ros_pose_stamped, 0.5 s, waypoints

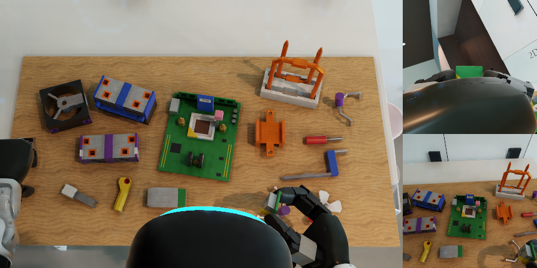R 189 -79 154, 40 78 48, 89 -19 -42, 35, tips -31 62 136, -30 104 127, -56 40 57. L 243 324 20, 3 1 -100, 100 8 3, 33, tips 3 64 132, 5 104 135, 43 42 57. Camera 0 0 859, 38 4 -92, 9 -100 -1
right_pose: {position: {x: 0.1885, y: -0.0795, z: 0.1544}, orientation: {x: -0.485, y: -0.152, z: -0.601, w: 0.616}}
right_gripper: {position: 0.0347}
right_thumb: {thumb_x: -0.0308, thumb_y: 0.0622, thumb_z: 0.1358}
right_index: {index_x: -0.0304, index_y: 0.1037, index_z: 0.1275}
right_middle: {middle_x: -0.0563, middle_y: 0.0404, middle_z: 0.0568}
left_pose: {position: {x: 0.2432, y: 0.3238, z: 0.0195}, orientation: {x: 0.677, y: 0.736, z: 0.011, w: 0.007}}
left_gripper: {position: 0.0325}
left_thumb: {thumb_x: 0.0028, thumb_y: 0.0636, thumb_z: 0.1318}
left_index: {index_x: 0.0054, index_y: 0.1036, index_z: 0.1351}
left_middle: {middle_x: 0.0435, middle_y: 0.0421, middle_z: 0.0571}

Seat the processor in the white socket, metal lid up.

right_pose: {position: {x: 0.1970, y: -0.0848, z: 0.1604}, orientation: {x: -0.491, y: -0.093, z: -0.621, w: 0.604}}
right_gripper: {position: 0.0000}
right_index: {index_x: -0.0305, index_y: 0.1040, index_z: 0.1275}
left_pose: {position: {x: 0.2432, y: 0.3240, z: 0.0204}, orientation: {x: 0.678, y: 0.735, z: 0.011, w: 0.008}}
left_gripper: {position: 0.0293}
left_thumb: {thumb_x: 0.0030, thumb_y: 0.0630, thumb_z: 0.1319}
left_index: {index_x: 0.0056, index_y: 0.1046, index_z: 0.1353}
